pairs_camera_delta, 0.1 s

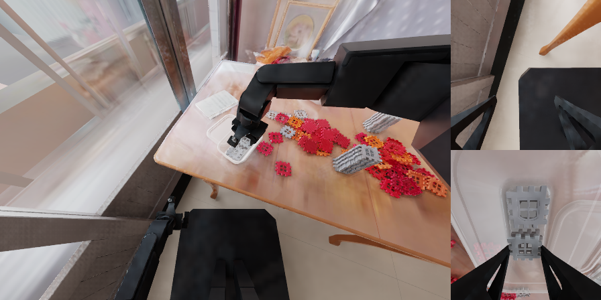R 79 -41 481, 0 50 86, -79 -53 31, 52. L -242 332 635, 0 22 97, 100 1 0, 99. Base. Camera 422, 0 -50 -86

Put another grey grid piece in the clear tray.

R: position x=-4 y=+1 z=+1 rotation rx=-0.2 ry=-0.4 rz=+0.4 grip=-10 | base forward=+0 left=+0 turn_left=+0.0
